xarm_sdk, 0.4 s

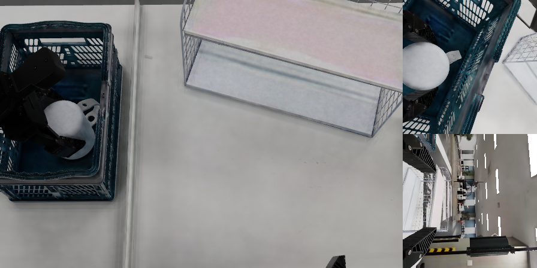R 257 -226 318, 99 5 13, 5 -100 -3, 102. L 537 233 70, 20 -42 -89, -91 -42 0, 82. Camera 149 -2 932, 39 -1 -92, -3 -100 0
right.set_servo_cartesian([257.0, -225.7, 317.5, -12.3, -82.2, -164.8])
right.set_gripper_position(850)
left.set_servo_cartesian([536.9, 232.7, 70.5, -179.8, -27.5, -65.3])
left.set_gripper_position(681)

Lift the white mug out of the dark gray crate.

right.set_servo_cartesian([257.1, -225.3, 317.2, -11.8, -82.2, -165.2])
left.set_servo_cartesian([529.3, 245.9, 174.7, -185.0, -32.1, -61.3])
left.set_gripper_position(346)
